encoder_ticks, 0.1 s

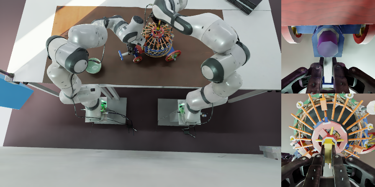R joints 6 3 25 -98 -1 104 47, 502 -94 284, 2 4 -100, -25 -97 -5, 14. L joints 7 9 -52 -123 15 116 18, 403 125 79, -9 24 -97, -92 -39 -1, 16. Camera -219 11 1142, 25 1 -97, 3 -100 0
2115,2085,2334,930,2040,3226,2587,14,2133,2147,1461,646,2218,3363,2255,16

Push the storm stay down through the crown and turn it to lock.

2116,2102,2336,956,2038,3195,2481,0,2133,2147,1461,646,2218,3363,2255,0
